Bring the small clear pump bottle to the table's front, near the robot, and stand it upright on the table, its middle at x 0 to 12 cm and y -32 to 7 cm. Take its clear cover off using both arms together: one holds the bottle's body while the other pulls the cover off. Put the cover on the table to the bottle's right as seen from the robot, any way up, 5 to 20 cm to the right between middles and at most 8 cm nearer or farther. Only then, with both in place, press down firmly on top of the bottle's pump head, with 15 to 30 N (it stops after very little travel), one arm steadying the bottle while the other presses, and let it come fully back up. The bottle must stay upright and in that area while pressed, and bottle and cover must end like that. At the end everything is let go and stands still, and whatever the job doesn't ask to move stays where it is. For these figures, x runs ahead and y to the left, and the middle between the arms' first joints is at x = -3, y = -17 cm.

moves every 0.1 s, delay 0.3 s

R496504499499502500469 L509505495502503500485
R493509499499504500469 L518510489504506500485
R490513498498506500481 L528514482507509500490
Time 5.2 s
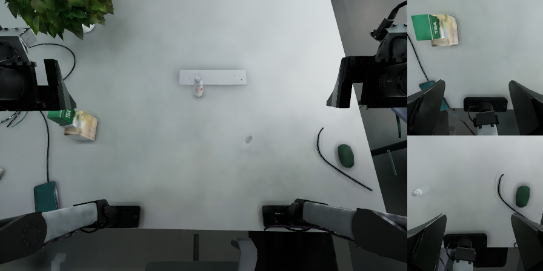C572 R590603307502587550600496502087 L412604307500587549600499501087

R488511498500507500500 L534509479512511500500
R489506498502509500500 L534506481514511499500
R489504497503510500500 L534507484515511498500
R488506498503511500500 L534510486514510498500
R487509498502511500500 L535512486513510497500
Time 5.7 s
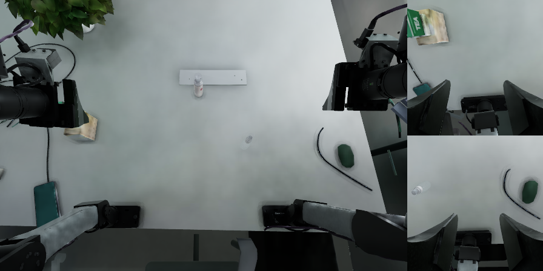C572 R587609306502590544600497500056 L419611301505587549600499492073

R491505499503510500500 L525505492511507497500
R492505499503510500500 L524505492511506497500
R491506499503511500500 L527507491512506497500
R488509497502511500500 L534513485512509496500
R491505498503509500500 L525506489510506496500
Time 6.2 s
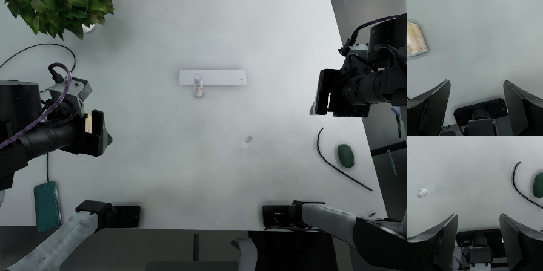C572 R581615305506591541600497491056 L434618291517580558596498474073

R491505498503510500500 L523504492511504495500
R491506498503511500500 L526506492511504494500
R488509497502511500500 L533513486511507494500
R491506498502510500500 L524505491510504494500
R491506499502510500500 L524503493510502493500
